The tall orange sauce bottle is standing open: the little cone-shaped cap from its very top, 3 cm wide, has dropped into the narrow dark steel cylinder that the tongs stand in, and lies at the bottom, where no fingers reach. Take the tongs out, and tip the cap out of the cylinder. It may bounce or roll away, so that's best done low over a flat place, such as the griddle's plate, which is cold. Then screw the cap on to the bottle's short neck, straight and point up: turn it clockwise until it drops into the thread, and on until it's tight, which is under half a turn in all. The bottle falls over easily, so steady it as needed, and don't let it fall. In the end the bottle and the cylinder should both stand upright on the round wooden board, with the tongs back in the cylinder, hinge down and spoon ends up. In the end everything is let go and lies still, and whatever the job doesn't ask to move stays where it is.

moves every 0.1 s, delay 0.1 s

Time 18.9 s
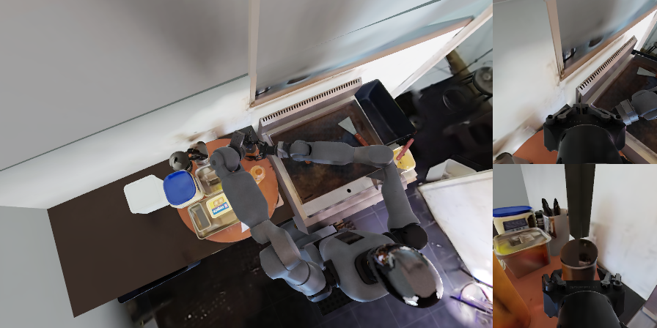C576 R496824351412544518520500598076e648764322 L502761351528573562591500459004e521694225

R500502499 L500533499
R501502500 L501550499
R501502500 L502564497
R501502500 L503565497e477518504
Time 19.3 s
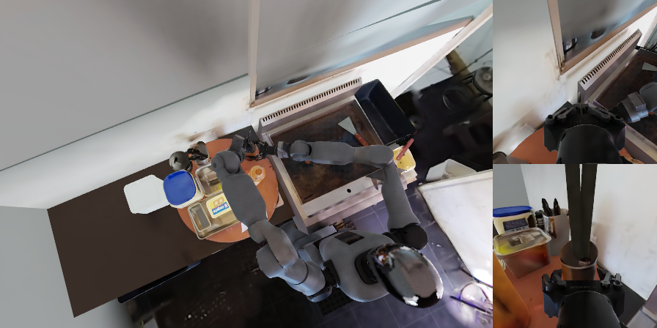C576 R496824351412544518520500598076e648764322 L501775352527573563591501459004e518697226

R500502499 L503565498e475522504
R500502499 L504563499
R501502500 L504548498
R501502500 L502532498
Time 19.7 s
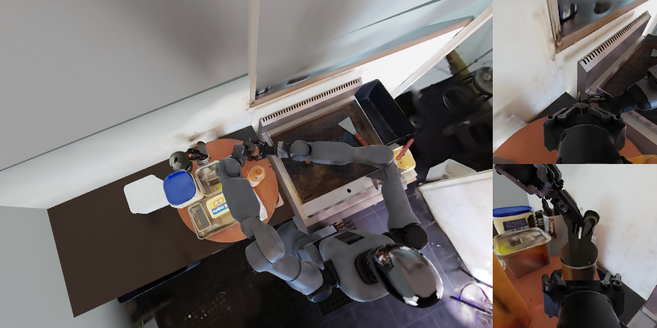C576 R496824351412544518520500598076e648764322 L501800351528573562591500459004e510704229

R501502499 L501518500
R500502499 L501515500e492508501
R500502499 L500508500e494506499
R501502499 L500502500
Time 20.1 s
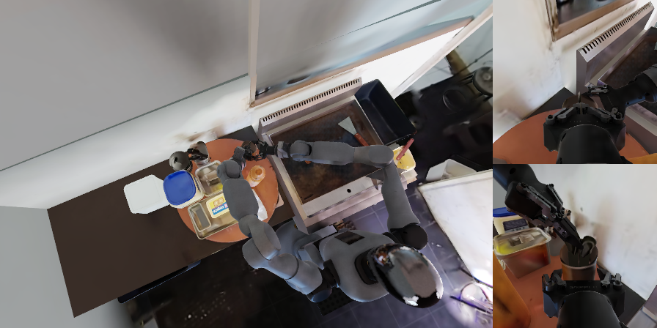C576 R496824351412544518520500598076e648764322 L502808351528573562591500459004e508707230

R501502500
R500502499
R500502499
R501502500
R501502500
R500502499
R500502499
R501502500
R501502500
R500502499
R500502499
R501502500499500500518 L499499499500501500540
R501502500499500500518 L498497499500501500540
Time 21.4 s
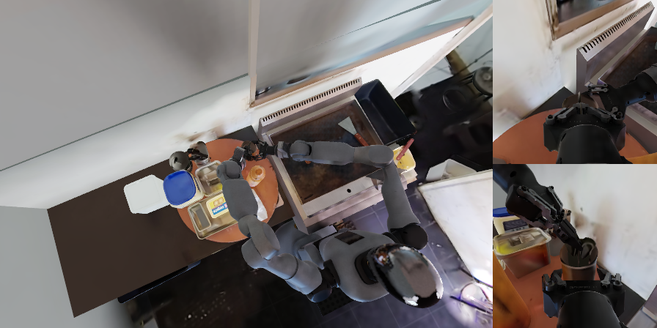C576 R497824351412544518520500598076e648764322 L502808351528573562591500458008e508708230

R505499498500500500515 L490487497500500501540
R509492498500501501506 L484478494500499501540
R520483496 L477472491501499500540
R529476494e532479503 L475473488501500499540
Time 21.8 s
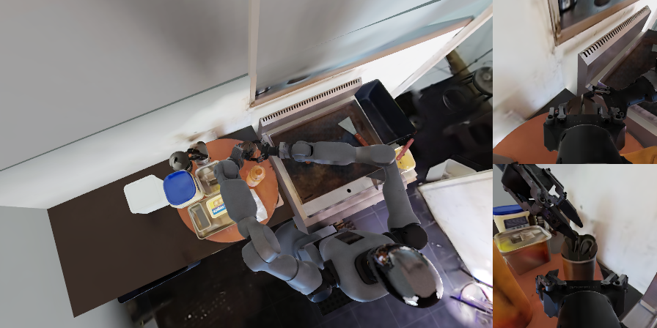C576 R500825350412545518520500598092e652762323 L499801350529573562590500457063e507707227

R536472493500501501500e539476502 L467482476506502497525
R540473491501502500500 L463489465511504495512e465517455
R549479486501509501500 L462501454512503493500e460525446
R557482482500516502500 L471500455513504492500
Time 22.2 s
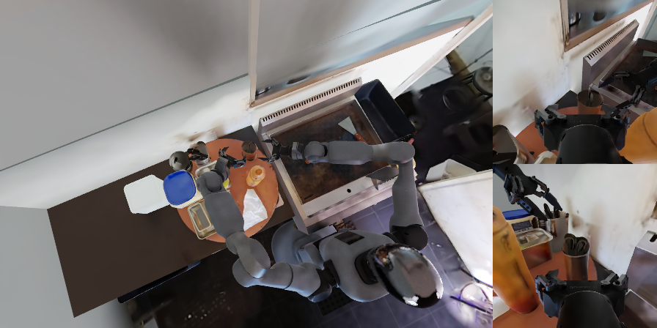C576 R516816349414545523526500597092e667755323 L485794339535564568588501453095e499710214

R560486474499518502500 L483503453513502492500
R560484473500519502500 L488507450512499493500
R560486473500519502500 L503513447512496492500
R559488474500519502500 L511514447513495492500e491536421
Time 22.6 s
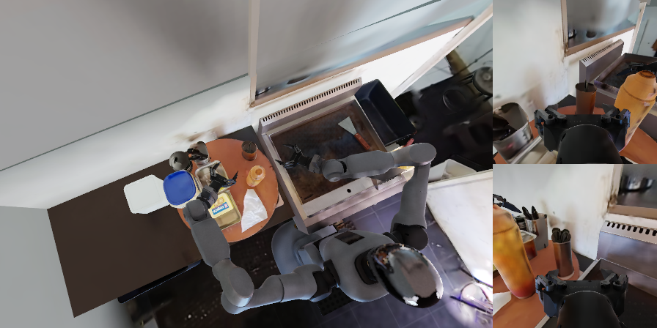C576 R542812343424544548553500585092e685754321 L477794319541546579588502453095e489720191

R555497476501518501500 L524516453511495492500e498532431
R552505478501517501500 L530512463510495493500
R550518480500515501500e504515500 L540508476508496495500
R548525481499515501500 L544510484506495495500
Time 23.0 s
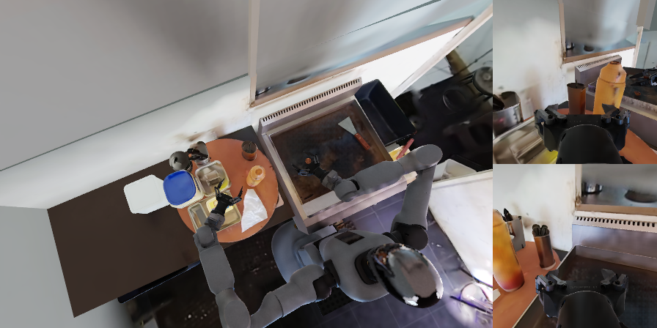C576 R566812336440541568575499566092e691756319 L484798302537528588592502461095e488728167

R545527483499515501500 L547508489505496496500
R540525483499513500500 L547508490504496496500
R528518487499509500500e441428502 L536506492503497497500e503503488
R516509492500505500500e413392492 L526505494502499498500e501510486
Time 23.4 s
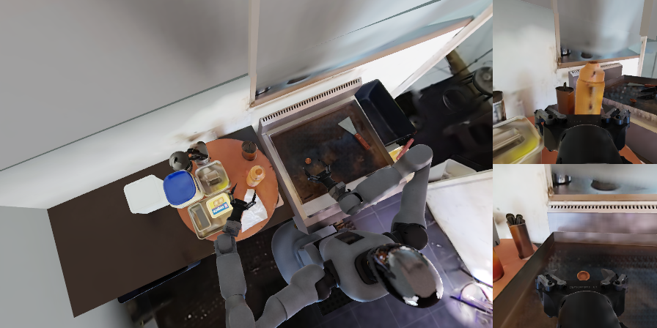C576 R584823330455543579587502549092e686758320 L500800298532520593594502467095e492724163

R509495504505502499500e442425488 L511502498
R503494504504500498500 L505502499
R500498500 L501502499
R498497500 L501502499
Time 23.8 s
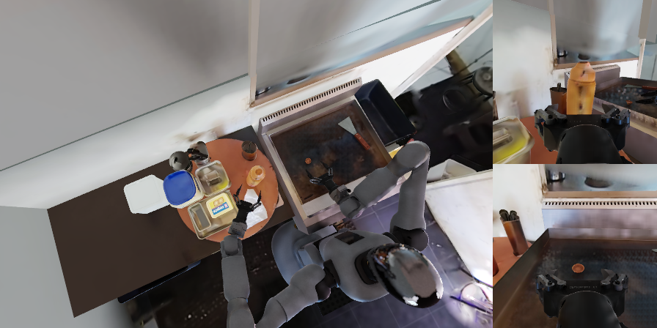C576 R587824329458542581589500546092e667735319 L504800297531518593595501468095e492726160

R498498500 L501502499
R499498500 L501502499
R499498500 L501502499
R499498500
R498498500
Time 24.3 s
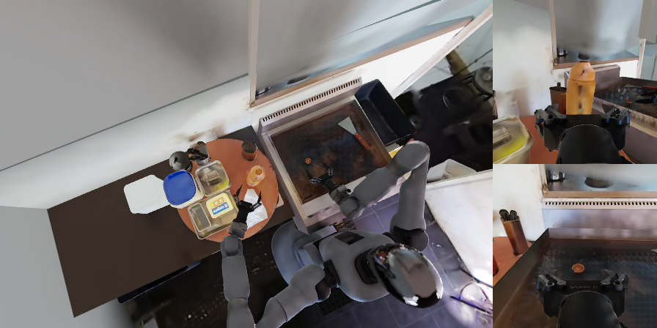C576 R587824329458542581589500546092e666734319 L504801297531518593595501468095e492726160

R498498500
R499498500
R499498500
R499498501
R497502504500500501462 L502501505500500500506
R494505508500500501462 L504502509500500500506
R493510512500500501472e515527508 L507503517
R493512514500500500490e520534509 L509504522e488529499
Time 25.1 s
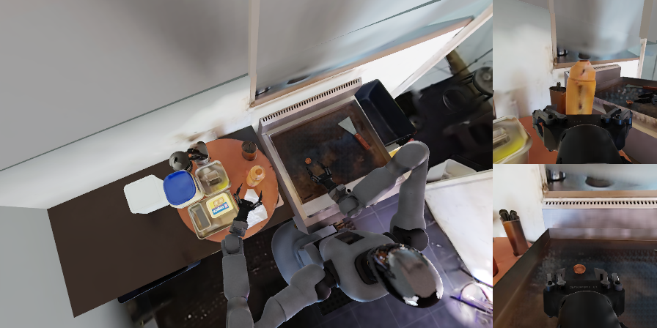C576 R586825331457541581588500547061e667736319 L506802300531518593595501468100e491729160

R495514514 L509503524e487533499
R492510513 L508500524
R494507510e510522504 L508501524
R496506508e514525504 L508503524
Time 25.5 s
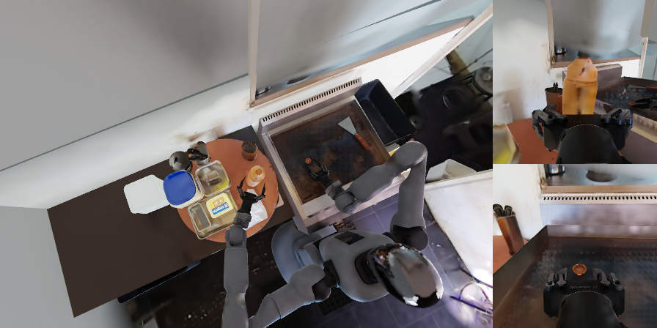C576 R583830335457541580588500547055e672745321 L510804309531518593595501468101e486741161

R497506507 L505501519
R496504507 L503500514
R497502504e505511501 L500499508
R498500502e505509501 L499499503
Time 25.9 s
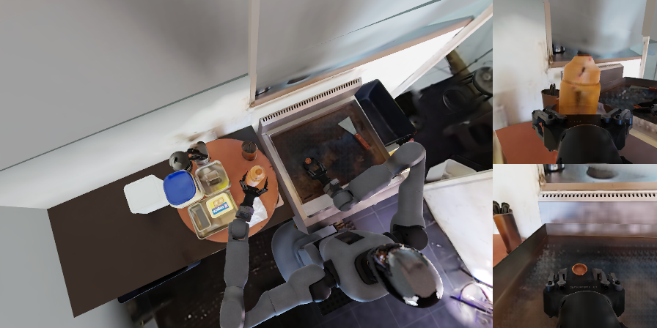C576 R582833338458542581588500547055e675751322 L513805316532518593595501468101e483753162

L498499501
R499498501
hold
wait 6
R500500501500500500460 L500500500500500500460
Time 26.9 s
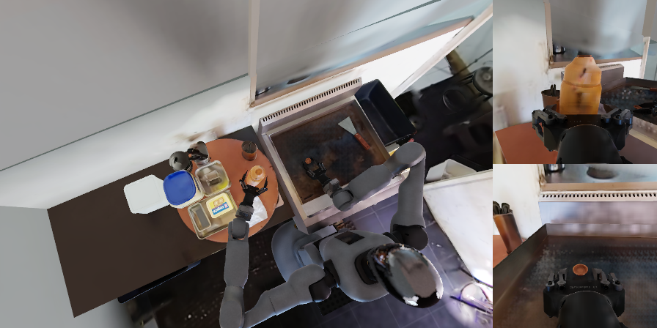C576 R582833338458541581589500547055e676753322 L512805316531518593595501468101e482755162

R500500501500500500460 L500500500500500500460
R500500500500500500460 L500500500500500500460
R500500500500500500470 L501501499500500499460
R500500500500500500470 L501501499500500499460
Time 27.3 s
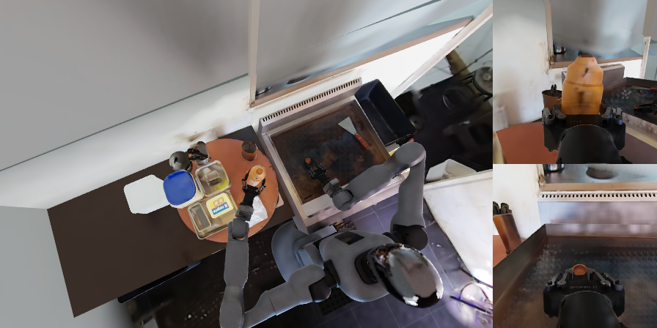C576 R582833338458541581589500546030e676753322 L512804316531518593595501468076e482755162

R499500500500500500470 L501501499500500500460
L501501499499500500460
R500489499
R500477499
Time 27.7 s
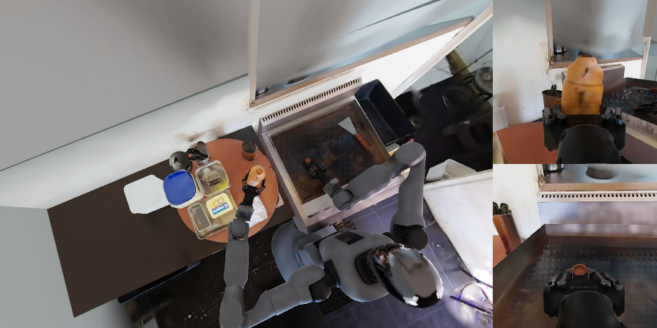C576 R582832338458542581589500546030e677751322 L512804316531518593595501468075e483754162

R497473500507485491490
R496477500513471481490e544459481
R504485504519466475490
R503487504522464475490
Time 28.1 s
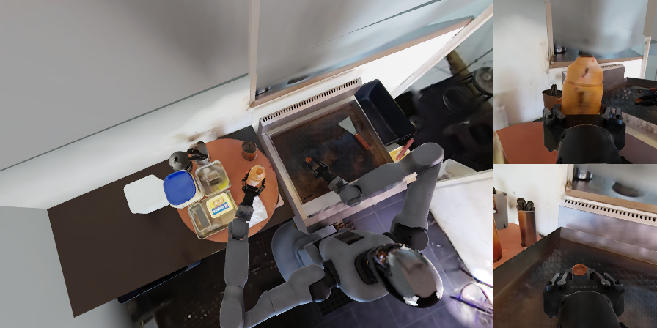C576 R580823338443541572570477568030e688740317 L512804316531518593595501468075e483754162

R505490506525464476490
R505488509527463478490
R506490511529464480490e522471472
R506489513531465483490e514478478
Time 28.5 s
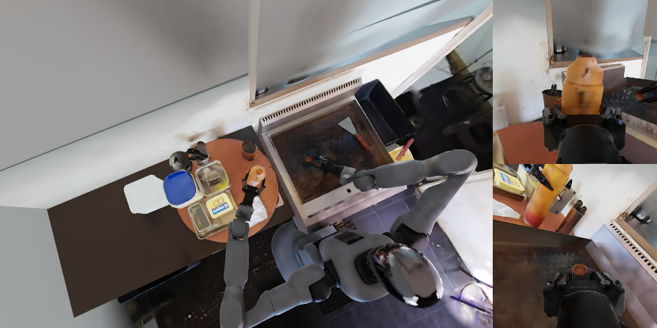C576 R579819337421541547510434575030e700722305 L512804316531518593595501468075e483754162

R505491511531465486490
R503490510533464488490
R503498511538469488490
R502505512542475490490e490498504
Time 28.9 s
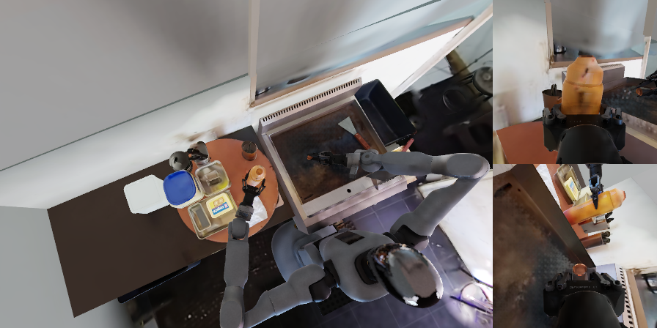C576 R579814339411541521465410527030e700715299 L512804316531518593595501468075e483754162

R500510507544478491490e489501507
R500512505544480491490
R499514502545480490490
R500515503545479490490
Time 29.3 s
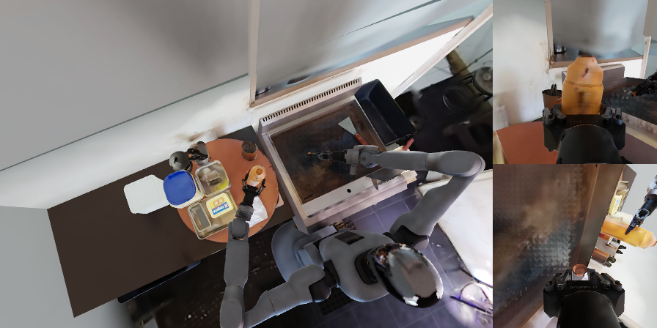C576 R578817342411541519455423454030e693713301 L512804316531518593595500468075e483754162

R500515502545479490490e470496507
R501515504545479490490e470498506
R501515503538483492490
R501516504532486492490
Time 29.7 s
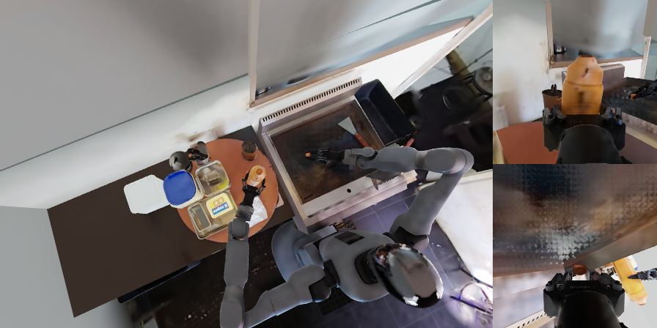C576 R578821342410541518471478407030e682712304 L512804316531518593595500468075e483754162

R501519501517492495490e509517511
R500515503504499500490e520522512
R500514502
R500513501
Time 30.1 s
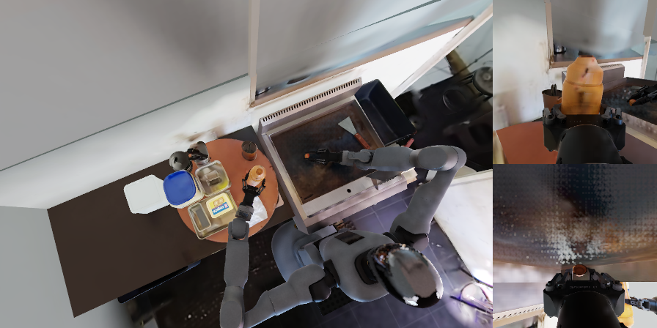C576 R578828342411542519480500402030e681716308 L512804316531518593595500468075e483754162

R500507501e511511505
R500503500e513508502
hold
hold
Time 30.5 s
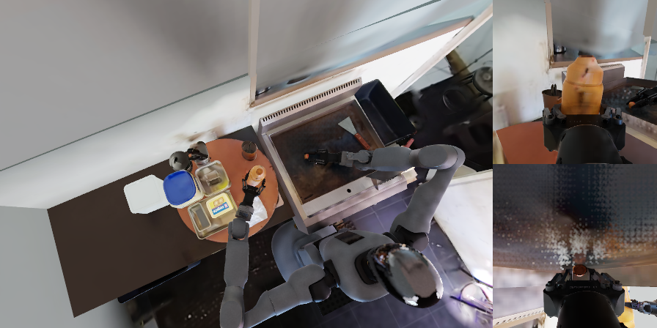C576 R578831343411541519479500402030e683720310 L512804316531518593595500468075e483754162

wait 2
R500500500500500500522
R500500500500500500522
R500500500500500500519
R500500500500500500507
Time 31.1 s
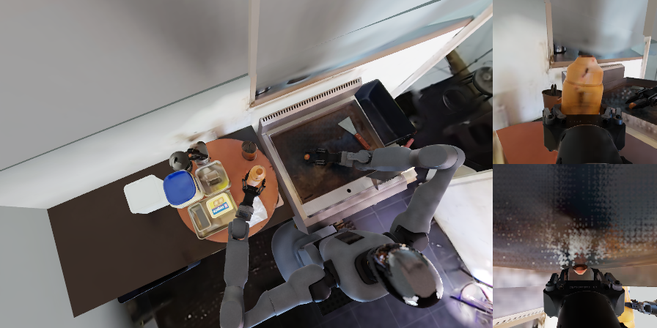C576 R578831343411541519479500402047e683720310 L512804316531518593595500468075e483754162

hold
hold
hold
hold
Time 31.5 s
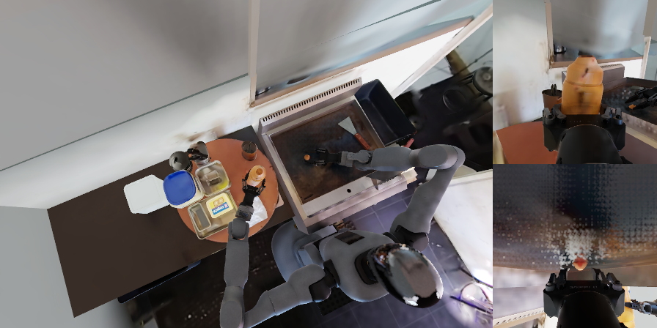C576 R578831343411541519479500402051e683720310 L512804316531518593595500468075e483754162

hold
hold
R501501500
R502502500500500499500
R503503500e520508499
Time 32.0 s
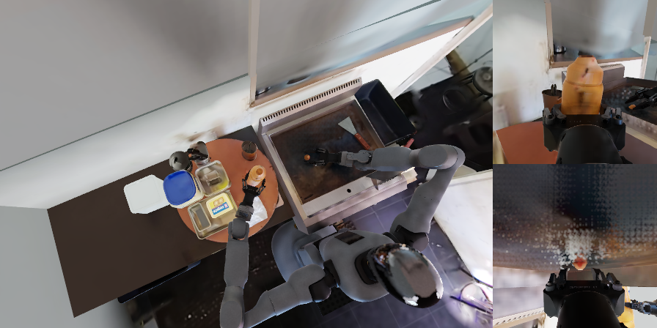C576 R578831343411542519480500402051e684721310 L512804316531518593595500468075e483754162

R505504500500500498500e527512499
R504502500499501499500
R503502499499500498500
R502502499e513506499
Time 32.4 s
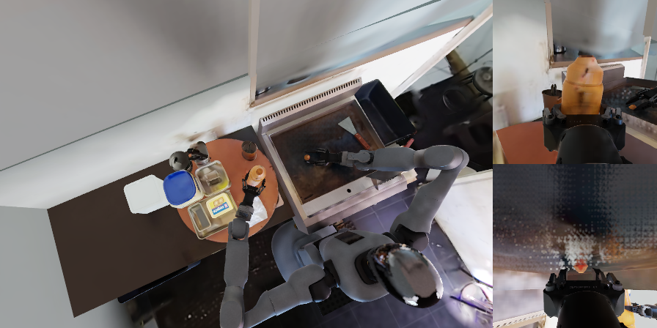C576 R579832343412544519479500402051e690723309 L512805316531518593595500468075e483754162

R502502499e513507499
hold
hold
hold
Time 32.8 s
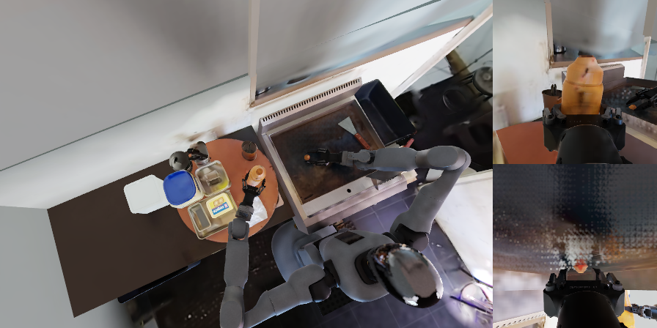C576 R580832343412545518480500402051e694725309 L512805316531518593595500468075e483754162

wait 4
R500501498500502500500
R500501496500503500500
R499501495500507500500e516511499
R499501494499509500500e519514499
R499501493498512500500
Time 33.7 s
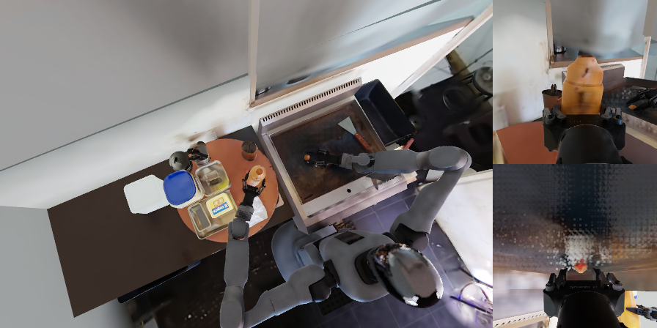C576 R580832343414544526472501404051e696726309 L512805316531518593595500468075e483754162

R498501494499514500500
R498501494499515500500e501514506
R498501495499515500500e502519508
R499501497499513500500
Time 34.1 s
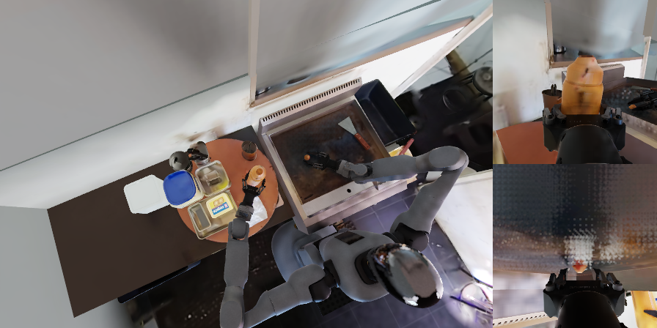C576 R580832343422544545451501413051e697730310 L512805316531518593595500468075e483754162

R499501498499510500500
R500501499499507500500e501513505
R501501500499504500500e508515503
hold
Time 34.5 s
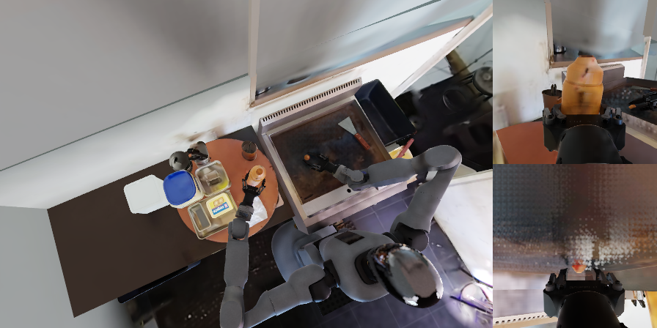C576 R580832343429545554440501420051e696735312 L512805316531518593595500468075e483754162

hold
hold
hold
R500501500500500500460
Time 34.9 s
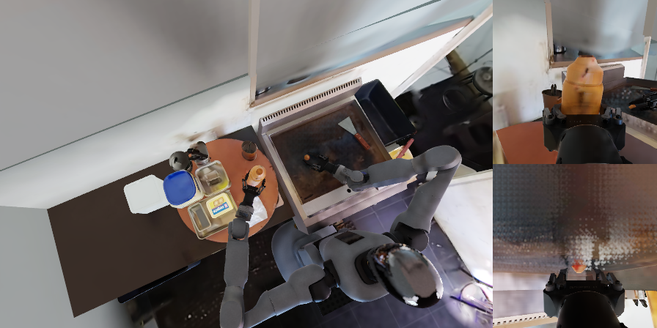C576 R580832343429545555439500421051e698737313 L512805316531518593595500468075e483754162

R500501500500500500460
R500501499500500500460
R500501499500500500471
R500501499500500500471
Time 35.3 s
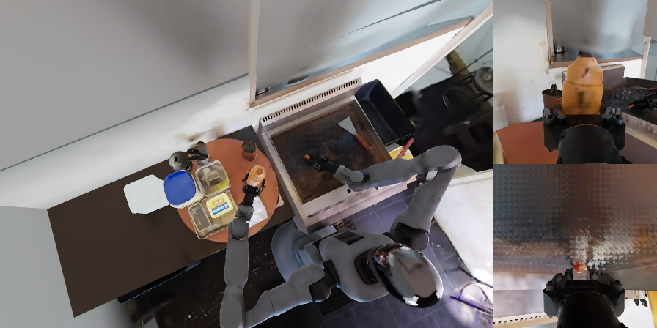C576 R580832343429545555439500421030e698737312 L512805316531518593595500468075e483754162

R500501499500500500471
R500490499
R500479499
R488461496500493501490
R476449493501487502490
